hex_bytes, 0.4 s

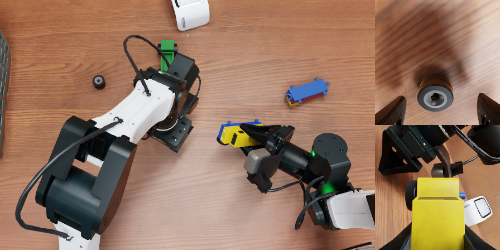R 127 802 263, -80 22 55, 21 -77 61, 31. L -34 889 283, -1 100 -3, 86 -1 -52, 56. Camera 916, 2 94 33, 100 -2 0

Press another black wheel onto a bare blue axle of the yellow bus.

7FE8027FF8068052BFFFF8048458667E77F082B6CB
